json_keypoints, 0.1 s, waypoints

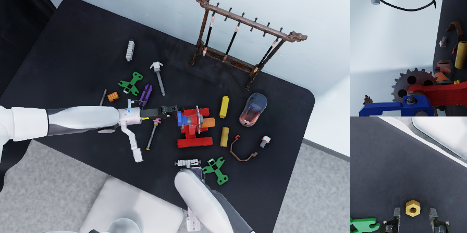R 335 -141 35, -1 0 -100, -54 84 1, 45. L 531 -1 166, 57 -82 -1, 1 1 -100, 23. Camera 321 -96 1029, 21 11 -97, 48 -88 0
{"right": {"points": [336.6, -141.4, 154.6, 352.6, -168.4, 34.3, 317.1, -113.5, 35.0]}, "left": {"points": [462.6, 98.0, 166.3, 531.3, -0.3, 144.3, 530.9, -0.8, 187.0]}}

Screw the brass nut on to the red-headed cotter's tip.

{"right": {"points": [339.5, -142.0, 138.2, 356.6, -170.3, 18.1, 320.2, -114.3, 18.3]}, "left": {"points": [460.5, 95.1, 166.1, 527.8, -4.2, 155.5, 527.6, -4.4, 175.5]}}
